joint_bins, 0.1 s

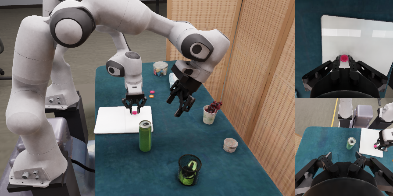R joints 10 21 -6 -95 0 86 131, 518 -215 256, -50 -6 -86, -13 99 1, 85. L joints -15 14 -8 -151 8 165 14, 385 73 36, 0 0 -100, -100 -1 0, 27. Camera 320 -956 831, 11 82 -57, 99 -13 0

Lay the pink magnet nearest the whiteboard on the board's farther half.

128 128 128 128 128 128 128 255 128 128 128 128 128 128 128 1
